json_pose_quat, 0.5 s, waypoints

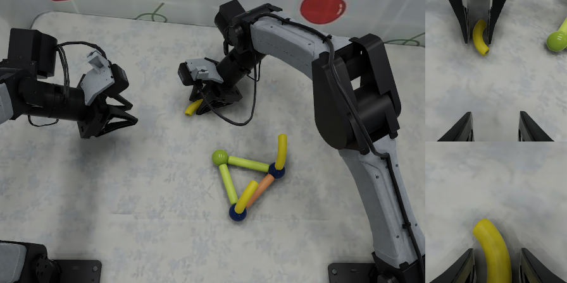R 369 40 14, -32 64 -70, 91 42 -3, 36. L 296 169 102, 21 -72 -66, -91 -39 14, 36. Camera -20 -1 678, 41 1 -91, 1 -100 -1
{"right": {"position": [0.369, 0.040, 0.014], "rotation": [0.333, -0.501, -0.774, -0.199], "gripper": 0.036}, "left": {"position": [0.296, 0.169, 0.102], "rotation": [0.277, 0.775, -0.478, 0.307], "gripper": 0.036}}

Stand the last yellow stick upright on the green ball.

{"right": {"position": [0.371, 0.039, 0.015], "rotation": [0.325, -0.505, -0.774, -0.201], "gripper": 0.005}, "left": {"position": [0.296, 0.169, 0.103], "rotation": [0.276, 0.775, -0.478, 0.309]}}
